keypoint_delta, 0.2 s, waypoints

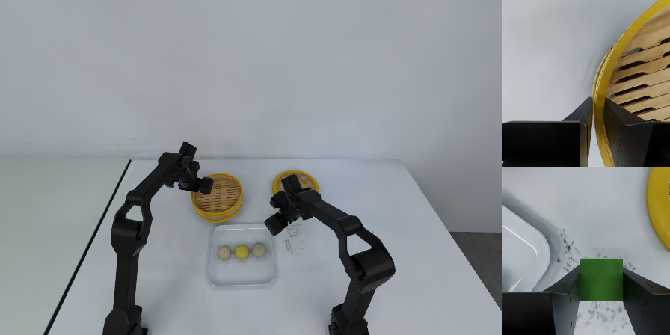R 110 784 457, -22 93 29, 79 0 61, 27. L -251 758 584, 5 96 26, 98 0 -21, 7. Camera 836, -1 73 68, 100 1 0

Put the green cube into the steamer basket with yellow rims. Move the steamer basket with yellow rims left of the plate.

R451468478519499515475499483 L472484449493499502506499499
